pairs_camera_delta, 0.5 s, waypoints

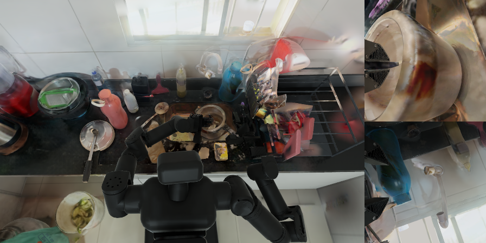R 292 -67 1068, -18 -82 54, 32 -57 -76, 56. L 184 -12 1351, 49 -11 87, -87 -14 47, 15. Camera 1185, 0 -46 -89

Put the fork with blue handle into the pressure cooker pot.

R: position x=+0 y=+0 z=+0 rotation rx=+0.2 ry=+0.0 rz=+0.0 grip=+1 | L: position x=+1 y=+1 z=+1 rotation rx=+0.0 ry=-0.3 rz=-0.1 grip=+27
